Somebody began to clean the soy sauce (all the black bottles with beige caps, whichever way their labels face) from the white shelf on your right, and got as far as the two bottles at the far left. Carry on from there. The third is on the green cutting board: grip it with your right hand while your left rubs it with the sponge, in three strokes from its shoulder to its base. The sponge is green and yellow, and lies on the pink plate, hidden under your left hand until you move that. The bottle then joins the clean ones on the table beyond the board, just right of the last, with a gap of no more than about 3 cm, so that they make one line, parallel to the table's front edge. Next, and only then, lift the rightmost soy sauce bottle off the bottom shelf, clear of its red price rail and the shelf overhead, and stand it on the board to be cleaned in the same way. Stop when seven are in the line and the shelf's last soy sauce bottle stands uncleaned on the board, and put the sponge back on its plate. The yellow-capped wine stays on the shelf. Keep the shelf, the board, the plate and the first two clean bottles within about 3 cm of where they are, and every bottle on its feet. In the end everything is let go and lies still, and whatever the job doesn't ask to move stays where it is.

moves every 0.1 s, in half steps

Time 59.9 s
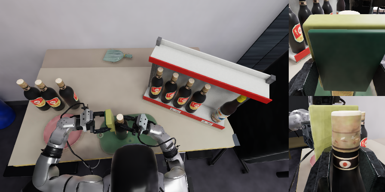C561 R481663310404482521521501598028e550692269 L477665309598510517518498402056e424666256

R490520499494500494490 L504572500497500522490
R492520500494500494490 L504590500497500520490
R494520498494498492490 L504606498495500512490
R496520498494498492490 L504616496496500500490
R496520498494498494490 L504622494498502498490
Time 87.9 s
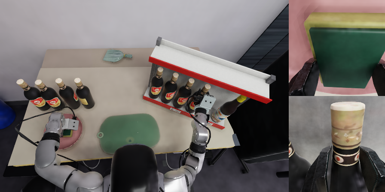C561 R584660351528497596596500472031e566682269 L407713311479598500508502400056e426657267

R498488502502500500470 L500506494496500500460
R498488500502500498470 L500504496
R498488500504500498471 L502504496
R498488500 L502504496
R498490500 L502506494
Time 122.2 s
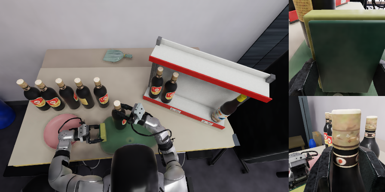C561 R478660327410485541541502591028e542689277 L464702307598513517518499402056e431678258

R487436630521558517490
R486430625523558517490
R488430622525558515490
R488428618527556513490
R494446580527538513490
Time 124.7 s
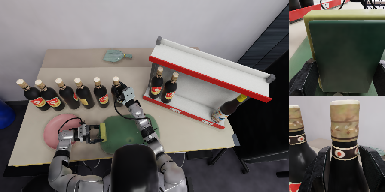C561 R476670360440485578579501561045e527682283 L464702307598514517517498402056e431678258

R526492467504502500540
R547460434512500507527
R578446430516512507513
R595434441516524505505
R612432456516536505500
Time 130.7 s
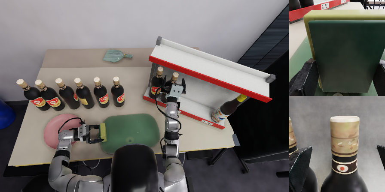C561 R548657366514481597599500486081e544685281 L464702307598513517517498402056e431678258

R498508500
R498508500
R498508500
R498508500
R498508500
R498508500
R500508500
R500506500
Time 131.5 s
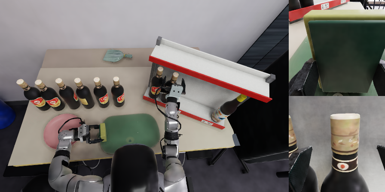C561 R548657366514482597599500486081e544685281 L464702307598513517517498402056e430678257

hold
hold
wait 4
R500500500500500500460 L514460497502500496490
R500500500500500500460 L530422492502500492490
R500500500500500500460 L536394492503500488490
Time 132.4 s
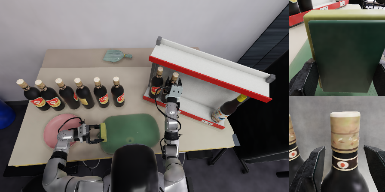C561 R548658366514482597599500486042e543685281 L467695305598513517517498402056e427674254

R500500500500500500460 L534390498505500488490
R500500500500500500465 L518394503502500490490
R502500500500500500473 L508398504502500492490
R502500500500500500473 L500402508502498494490
R502500500500500500474 L498400510
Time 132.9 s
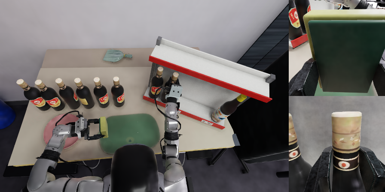C561 R548658366514482597599500486028e543685281 L469674305598510516517498401056e422663252

R500460496512500499490 L498432510
R498418494524500497490 L500464506
R498396492524500499490 L498486504
R499376486524500499490 L498488504
R497370478526500501490 L498490504
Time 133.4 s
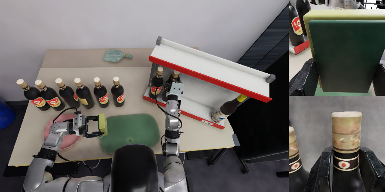C561 R548653367514483598599498486028e544683283 L469669305598509516517498401056e422659252

R495382474524500501490 L498492504
R477418441518476501490 L498492504
R461440406516456499490 L496492506
R444448385518440499490 L496492504
R430450384520434501490 L496492504
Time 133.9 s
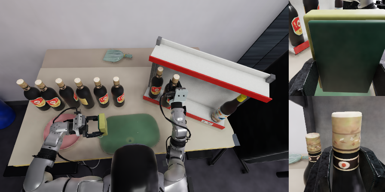C561 R544647355496483598600499504028e549685280 L469669305598509516517498401056e422659252

R415452394520432501490 L498492504
R409460403520432501490 L498492506
R400470413518432503490 L498492504
R396478419516432503490 L496492504
R394480423516436505490 L496492504
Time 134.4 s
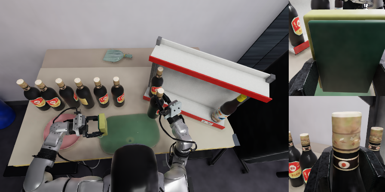C561 R522648335445482582583499556028e552689273 L469669305598509516517498401056e422659252

R394482423514438505490 L496492504
R394480421516440507490 L498492506
R396482421514442507490 L496492506
R396484423514442509490 L496492504
R396484421512440509490 L496494504
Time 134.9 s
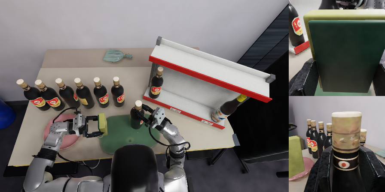C561 R498652320416482550551499586028e549691271 L469668305598509517517498401056e422659252

R400486423512440509490 L498494504
R405490429512442509490 L498492504
R434502449511458511490 L498492504
R462516468511474511490 L498492504
R487518487509490510490 L498492504
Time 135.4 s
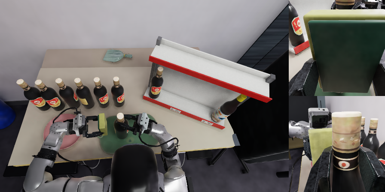C561 R482659309404482521521500598028e546692270 L469668305598509516517498401056e422659252

R494508494508496508490 L498492504
R500494496508498508490 L498492504
R502490498506500506490 L498494504
R504492500504500504490 L498496504
R504498502500502502490
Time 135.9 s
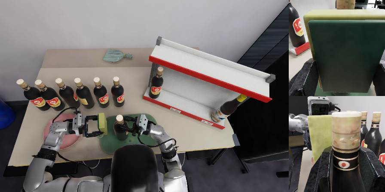C561 R482663309403483520520500598028e547693268 L469668306598508517517499402056e422659252

R502496504
R502494502
R502494502
R502494502
R502494502
R502494502
R502494502
R502496502
R502496502
R502496502
R502496502
R502496502
R502496500
R502496500
hold
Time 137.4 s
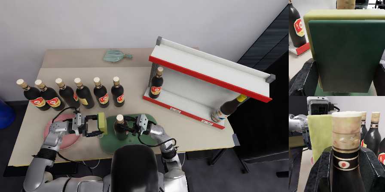C561 R482663309404483520521500598028e547693268 L469668306598508518518499402056e422659252

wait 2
R500500500 L516490505500500492490
R500504500498500500490 L532480508503500484490
R500510502496500498490 L546476508503502480490
R500514502496500496490 L550482507501502482490
R498518502494500494490 L534504504498500492490
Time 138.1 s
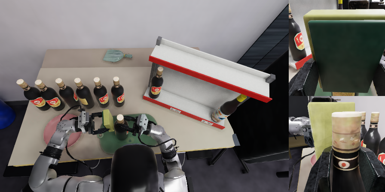C561 R482663309404482521521501598028e547693268 L476663308598496517517500402057e423663255

R496520502494500494490 L516524499496500500490
R494520502494500494490 L504554498495500514490
R492520502494500494490 L502578498495500524490
R492520502494500494490 L502596496495502520490
R492520502492500494490 L504612494493502514490
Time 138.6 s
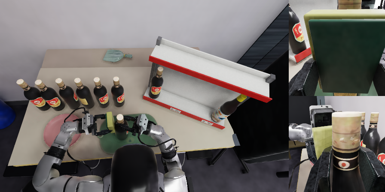C561 R482663310404482521522501598028e547693268 L477674309598502519519501402057e424667255

R494520502494500494490 L504626492492502510490
R496520502494500494490 L504620490498502510490
R498520500494498494490 L504618490496504510490
R498520500494498494490 L505614488496504508490
R498520500494498494490 L505596488498504506490
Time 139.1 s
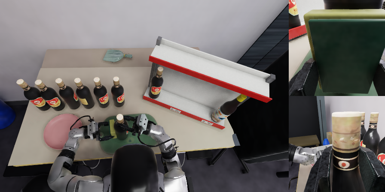C561 R482663310404482521522501598028e547693268 L477697309598505519519499402057e430679256

R498520500492500494490 L505580488498504506490
R500512498496498496490 L487544485498506506490
R500506498498498498490 L469518482498506504490
R500500496500498500490 L465426484500506504490
R500494496502498500490 L464346490
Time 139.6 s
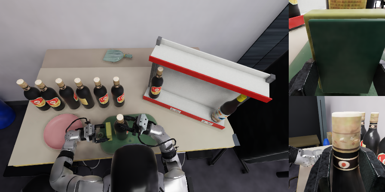C561 R482663310404482521521501598028e547693268 L472701308598508519519499402056e431680257

R500500498 L500292492501504490490
R500504498498498498490 L534282496501504476490
R500510500 L550352499499504474490
R498514500496500496490 L554420501501504478490
R496518502494500494490 L536488502499502488490
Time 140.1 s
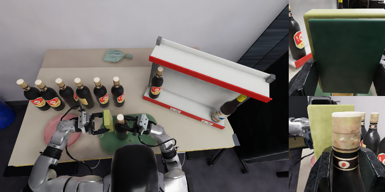C561 R482663310404482521521501598028e547693267 L476663308598497517517500402056e423663254

R494520502492500494490 L518518499498500498490
R492520500492500494490 L506554498495500514490
R492520500494500494490 L506578498495500524490
R492520500494500494490 L504596498495500520490
R492520500494498494490 L504608496495500514490
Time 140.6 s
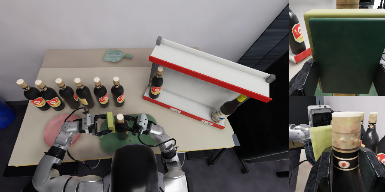C561 R482663310404482522523501597028e547693267 L477674309598502519519501402057e424667255

R494520498494498494490 L504626492492502510490
R496520498494498494490 L504620492498504510490
R498520498494498494490 L502618490496504510490
R498520498494498494490 L505616488496504508490
R498520498494498494490 L505598488496504506490
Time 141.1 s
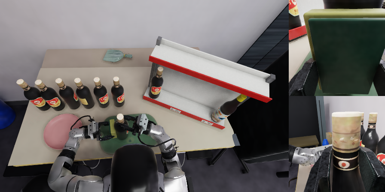C561 R482663310404481522523501597028e547693267 L477697309598504520520499402057e430679256

R498520498494498494490 L505580488498504506490
R498514496496498496490 L487546483498506506490
R500506496498496496490 L467518482498506506490
R498500494500496498490 L461426484500506504490
R498496494502496500490 L462346490
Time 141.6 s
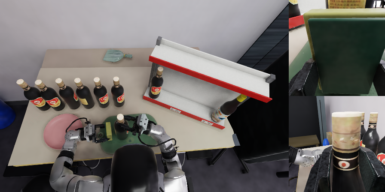C561 R482663310404482522522501598028e547693268 L470697308598510519519500402056e430678257

R498500496500498500490 L501292490501504490490
R498504498498498498490 L536282496501506476490
R498510498496498496490 L552350499501504474490
R498514500496500496490 L556422503499502478490
R496518498494498494490 L536488502499502488490
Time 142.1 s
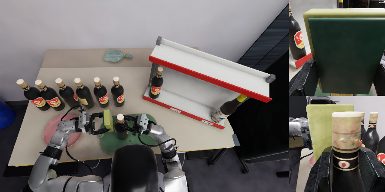C561 R482663310404482522522501598028e547693268 L476664308598497518518500402056e423663254

R494520500492498494490 L518518499498502498490
R492520498494498494490 L506556498495500514490
R490520498494498494490 L506578500495500526490
R490520498494498494490 L504596498495500520490
R492520500494498494490 L504606496495500512490
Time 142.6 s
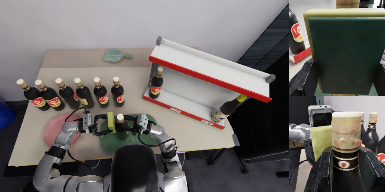C561 R482663310404482522522501597028e547693268 L478674309598502518518501402057e424667256

R496520500494498494490 L504624494492500510490
R496520498494498494490 L504620492498504510490
R496520498494498494490 L504620490496504510490
R496520498494498494490 L505618486496504508490
R498518498492498494490 L507600486496504508490
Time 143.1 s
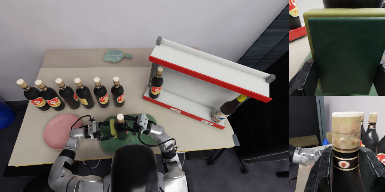C561 R482663310404482522522501597028e547693268 L478696309598504520520499402056e431679257

R498520498492498494490 L505582486498506508490
R498506494498496496490 L485546483498506506490
R498494492502496500490 L465520480498506504490
R498494492 L443498479498504504490
R498496494 L429486484
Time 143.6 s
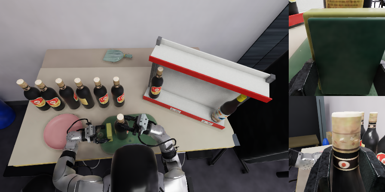C561 R482663310404482522522501597028e547693268 L471703307598508518518499402056e433682258

R498496494 L453490488
R498496494 L480496491
R498496494 L498500494
R498496494 L500502494
R498496494 L500502494
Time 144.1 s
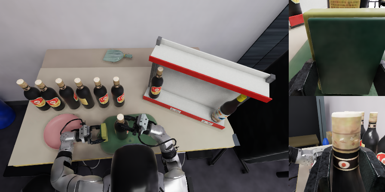C561 R482663310404482522522501598028e547693268 L466702306598507519519499402056e432680257

R498498496 L500502494
R498498496 L500502494
R498498496 L500502494
R498498496 L500502494
R498498498 L502504494
R498498496 L502504496
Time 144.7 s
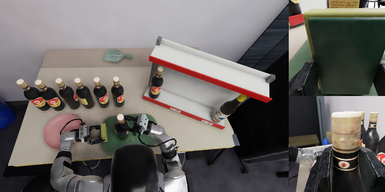C561 R482663310404483522522500598028e547693268 L466702306598507518518499402056e431679257

R498498498 L502504496
R498498496 L500502498
R498498498 L500502498
R498498498
R498474492508496506490 L476498505495496520490
R497450488513494513490 L451494512488492539490
R500432496513496513490 L437494513483490553490
R504418504513498513490 L439498513481490555490
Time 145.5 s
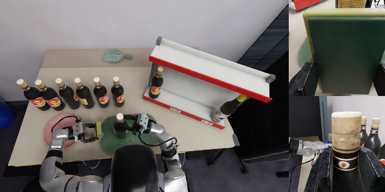C561 R482657309404480519519498598028e546692271 L457700308593531521523498403056e426671256

R517442555508520508490 L437496515485488557490
R531468602504542506490 L435496515485488557490
R539482634504556506490 L431500513485492557490
R543478642508562506490 L429502512485494557490
R541472638512560509490 L424506506485498557490
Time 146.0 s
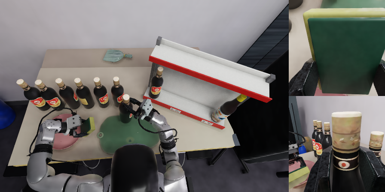C561 R488654332415479548549500587028e543688277 L443697311570568521529500404056e423658257

R541470636512560507490 L420508502485500559490
R541472634512558505490 L418512500485502559490
R542470630514558503490 L416512498485504561490
R530488590514540503490 L416514496487508561490
R517506551516524501490 L418516494487512561490
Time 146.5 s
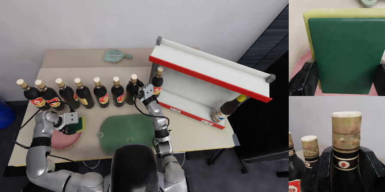C561 R496657359440479577578501562028e536684283 L428698312535593512522504403056e423654262

R505512516512510501490 L420516494485514561490e507482520
R498506502512504499490 L420514494485516561490e507482520
R496498496510500497490 L420522490485514557490
R494496498508500496490 L421532488487512551490
R494496498506500496490 L434548495492510538490
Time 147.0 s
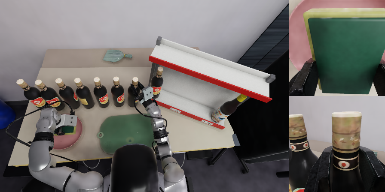C561 R497665361442481580581503559028e536685282 L413703311498600500509501400056e425652266

R494506498500500494490 L444562499497506526490
R494506498500500494490 L458566500497502516490
R494504498500498494490 L468558498499500510490
R494504500500498494490 L478534499500498506490
R496504500 L484512497
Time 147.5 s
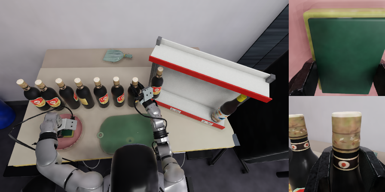C561 R497665361442481579581502559028e536685282 L408714311491600499507500400056e427658269

R496504500 L488502499
R496504500 L490500499
R496504500 L490500499
R496504500 L492500502
R498504502 L492500502
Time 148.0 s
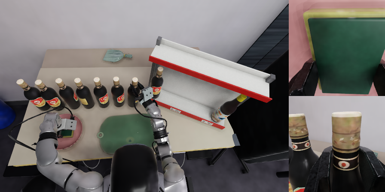C561 R497665361442481579580502560028e536685282 L407715311491600499507500400056e427658269

R496502502 L492498502
R498504502 L494498502
R498504502 L494498502
L494498502
L492498500
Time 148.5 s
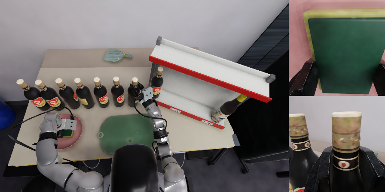C561 R497665361442481579580502560028e536685282 L407715311491600499507500400056e427658269

L492498500
L492498500
L490498499
L490498499
L490498499
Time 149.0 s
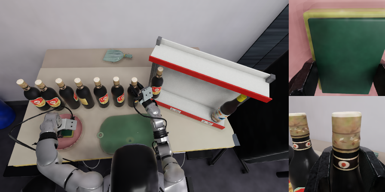C561 R496665361441481579580501560028e536685282 L407715311491600499507500400056e427658269

L492498500
L492498500
L490498499
R502502500500502500540 L490496499500500504526
R502502498500502500540 L490492499500500504526
R524500469500500500540 L492464500500500504520
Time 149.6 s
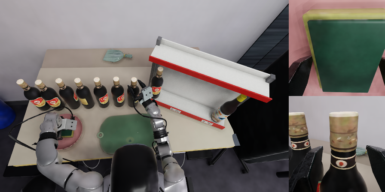C561 R497666360442482579581500559061e537686281 L407714311491600499506500400079e427657269

R541500440500500500528 L492436500
R550492428500510502513 L510418502
R545480432502520506505 L530416505
R549478450502534504500 L524444505
R552478465502544504500 L512474505
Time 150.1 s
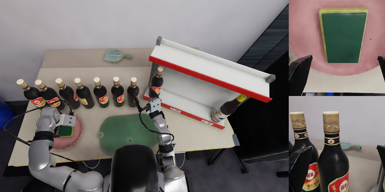C561 R509664348456482588589500545081e541693270 L410700311489599499506499400081e425651266

R551480491502550500500 L500492504
R552486509500552500500 L496494504
R553490527498554500500 L496494504e502486502
R552490535498554500500 L496494506e502484502
R552494541496554500500 L494500500
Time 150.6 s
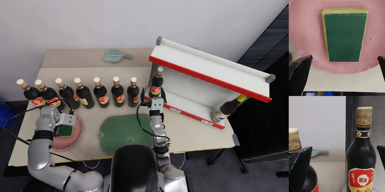C561 R521659352495480598600500505081e535693272 L411699311490599499506500400081e425649266

R554498543496554500500 L494504498
R537504528496534500500 L494498502
R515508513496516498500 L494496504
R502508502 L496496504
R496504500 L494496504
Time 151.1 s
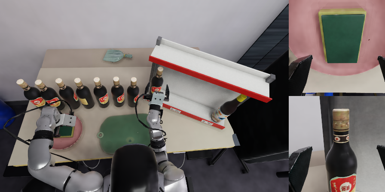C561 R528658357514481597599500485081e532689276 L411699310490599498506499400081e425649266

R494504500 L496496504
R494504500 L496496504
R494504500 L496496504
R494504500 L494496504
R494504500 L494496504
R494504500 L496496504
R494504500 L496498502
R494502500 L496498502
R494502498 L496498502
R499498528 L496498502
R503494556 L496498502
R508498573 L496498502
R508510571 L496498502
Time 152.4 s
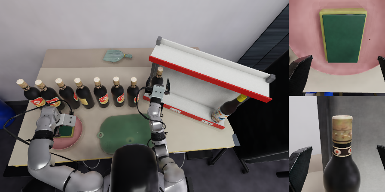C561 R529656366515480597599498484081e532685282 L410699311490599499506499400081e425649266

R505512558 L496498502
R502512546 L496498502
R499508524 L496498502
R498504510 L496498502
R496500502
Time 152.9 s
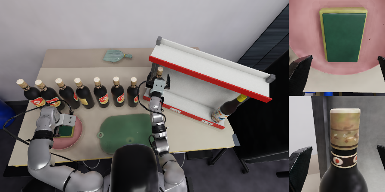C561 R530658373515482597599498484081e532680286 L410699311489599499507499400081e425649266

R496498500
R494496500
R494496500
R494496500
R494496500
R494496500
R494496500
R496496500
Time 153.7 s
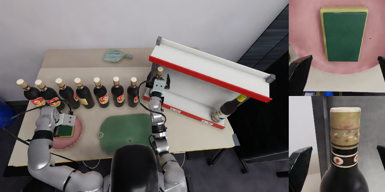C561 R530659373515482597599499485081e532680286 L410699311489599499507500400081e425649266

R498496500
R498496500
R498496500502498500460
R498498500502498500460
R498498500502500500460
R500500500500500500460
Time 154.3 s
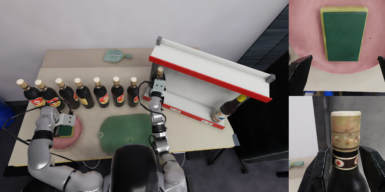C561 R530658373514481597599500486032e532680286 L410699311489599499507500400081e425649266

R500502500498500500465
R500502500498500500473
R500502500500500500473
R500502500500500500473
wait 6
R498460498512500501490
R496416494524500501490
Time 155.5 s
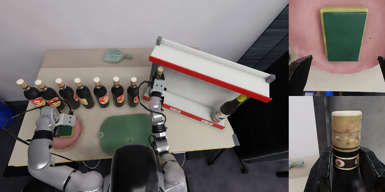C561 R530658373514482597599499486028e532680287 L410699311489599499507500400081e425649266

R496394492522500501490
R497374486524500501490
R495368480524498501490
R493380476522498501490
R479418441518480501490
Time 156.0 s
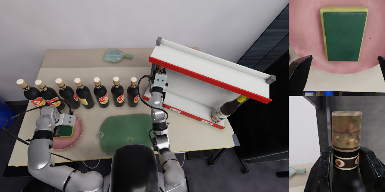C561 R529646372512481597599500487028e532677289 L410699311489599499507500400081e425649266

R465442408516462501490
R448448385518448501490
R436446381520440501490
R424450382522432503490
R420464384518428503490
